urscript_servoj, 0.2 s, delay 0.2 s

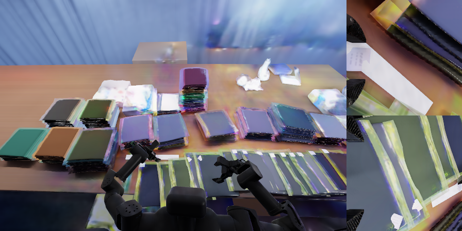R joints -1 -61 4 -132 -13 51 65, 368 -222 143, 15 55 -82, 96 -26 0, 105. L joints -50 43 -54 -87 30 62 -32, 545 226 25, 28 -32 -91, -75 -67 0, 63. Camera -78 28 1266, 67 4 -74, 3 -100 -3
servoj([-0.0217, -1.0577, 0.0774, -2.3043, -0.2255, 0.8863, 1.1286]) # right
rq_move(0) # right
servoj([-0.8746, 0.7586, -0.9374, -1.5252, 0.5223, 1.0790, -0.5577]) # left
rq_move(103) # left

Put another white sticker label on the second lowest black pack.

servoj([-0.8578, 0.7495, -0.9426, -1.4962, 0.5105, 1.0382, -0.5490]) # left
rq_move(199) # left
